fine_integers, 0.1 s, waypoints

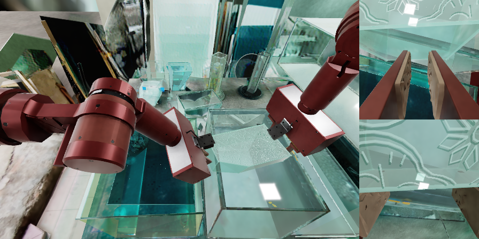R 605 -272 329, 17 -6 -98, 95 29 14, 54. L 558 -68 321, 21 -53 -82, -96 -25 -9, 13. Base. Head 0 44. Camera 317 -3 688, 72 -1 -69, 0 -100 1
60546,-27200,32904,17761,23784,770,5393,55837,-6796,32133,21431,-17124,7510,1269,0,0,0,3,7658

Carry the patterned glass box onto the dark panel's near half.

60551,-25200,32904,17761,23784,771,5347,55841,-4796,32133,21404,-17178,7460,1133,0,-1,5,0,7661
